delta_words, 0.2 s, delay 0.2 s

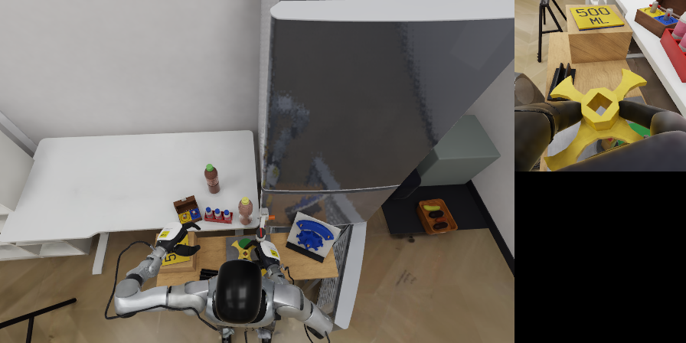R -23 1228 341, -84 52 14, 12 -7 99, 34, tips -19 97 189, -19 145 197, -18 100 111, -38 101 108, -57 105 101. L -222 1137 382, 78 61 14, -5 -15 99, 62, tips 10 85 196, 11 161 200, 12 102 112, 31 108 109, 50 113 101. Camera 1278, 2 85 53, 100 -2 0

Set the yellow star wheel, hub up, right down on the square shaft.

R right 4 down 2 away 14 tipnear 7 cw 4 tipright 4 close 34t500500500i500500500m500500500l500500500 L left 15 up 6 away 15 tipaway 6 ccw 4 tipleft 6 open 9t500500500i500500500l500500500
